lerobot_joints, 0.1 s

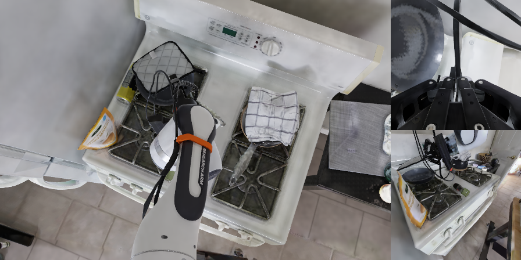R joints 32 23 -18 -100 133 159 -48, 776 218 182, 83 46 -33, 25 24 94, 4. Camera 451 92 954, 22 4 -97, 19 -98 0
{"j1.pos": 31.9, "j2.pos": 23.1, "j3.pos": -18.1, "j4.pos": -100.3, "j5.pos": 132.9, "j6.pos": 158.9, "j7.pos": -48.4, "grip.pos": 4}

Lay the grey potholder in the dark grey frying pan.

{"j1.pos": 32.6, "j2.pos": 28.7, "j3.pos": -18.7, "j4.pos": -97.2, "j5.pos": 139.4, "j6.pos": 158.3, "j7.pos": -53.2, "grip.pos": 0}
